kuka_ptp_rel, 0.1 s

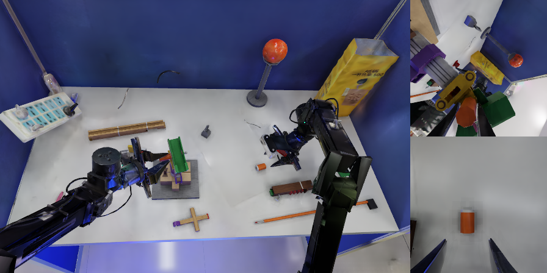R joints -9 134 116 -84 -26 -120, 421 -304 52, -13 46 -88, 96 27 0, 45. L joints -26 88 44 24 25 -119, 368 43 164, 57 -75 -34, 67 18 72, 16. Camera -2 9 853, 54 -10 -84, -6 -99 8

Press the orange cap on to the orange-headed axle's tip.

R: PTP_REL {A1 0.03, A2 -0.13, A3 -0.32, A4 0.17, A5 0.14, A6 0.14}
R: GRIP(45.7)
L: GRIP(2.4)
